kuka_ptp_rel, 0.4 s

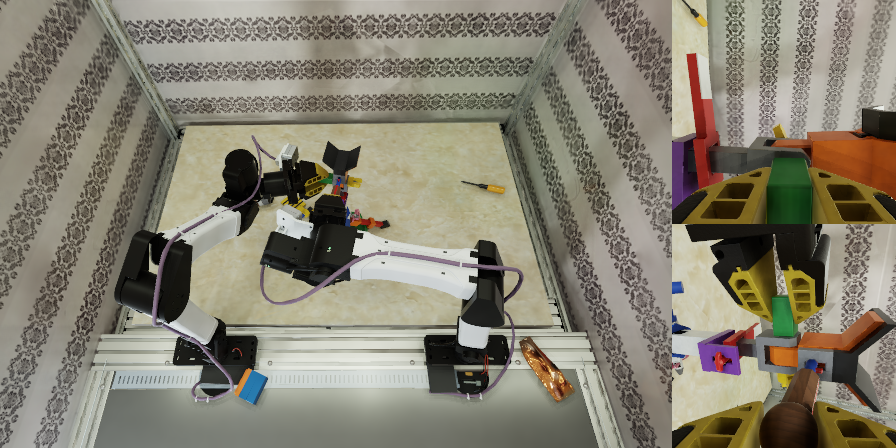R joints 77 102 100 -69 71 -14, 231 13 316, 94 -10 -32, 30 -12 94, 26. L joints -17 89 50 39 61 -93, 326 36 282, 16 -99 -1, 6 0 100, 19. Camera -173 -11 966, 49 2 -87, 0 -100 -2

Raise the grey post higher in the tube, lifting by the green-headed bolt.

R: PTP_REL {A1 -1.15, A2 -0.91, A3 -1.54, A4 3.71, A5 -0.38, A6 -3.29}
R: GRIP(0.0)
L: GRIP(0.0)
